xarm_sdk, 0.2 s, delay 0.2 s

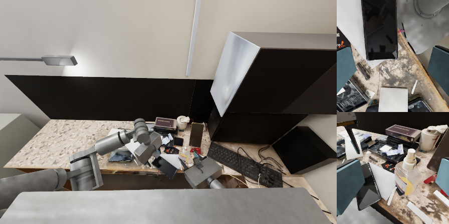R 335 -127 158, 80 42 -42, 47 -89 0, 82. L 364 71 107, -10 -15 -98, -80 61 -1, 82. Base. Camera 72 1 774, 71 -2 -70, -2 -100 2
right.set_servo_cartesian([335.2, -126.8, 158.4, -179.6, -65.4, 27.4])
right.set_gripper_position(850)
left.set_servo_cartesian([363.8, 71.1, 107.0, -179.5, -10.7, -127.3])
left.set_gripper_position(850)
base.move(0.0, 0.0, 0.0)

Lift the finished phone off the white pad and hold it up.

right.set_servo_cartesian([335.1, -125.9, 155.6, -179.5, -65.2, 27.4])
right.set_gripper_position(787)
left.set_servo_cartesian([364.9, 70.8, 103.9, -179.5, -10.6, -127.2])
base.move(3.4, 0.0, 0.0)
